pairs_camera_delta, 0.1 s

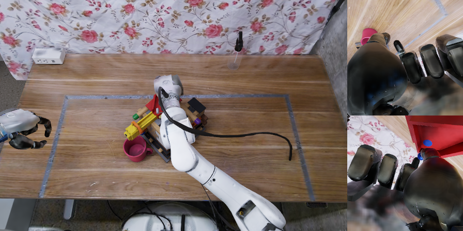R -41 -88 974, -13 9 99, -6 99 -10, 11, tips 4 -161 235, 4 -180 236, 9 -150 145, 31 -152 139, 49 -153 126. L -403 74 839, 25 49 83, 9 -87 49, 12, tips -30 160 222, -29 180 219, -17 159 128, 3 163 122, 21 171 111. Camera 1041, 0 -49 -87

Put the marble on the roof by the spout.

R: position x=+0 y=+4 z=+5 rotation rx=-0.3 ry=+0.1 rz=+0.0 grip=-11 thumb thumb_x=+0 thumb_y=+0 thumb_z=+0 middle middle_x=+0 middle_y=+0 middle_z=+0 | L: position x=+0 y=+0 z=+0 grip=+2 thumb thumb_x=+0 thumb_y=+0 thumb_z=+0 index index_x=+0 index_y=+0 index_z=+0
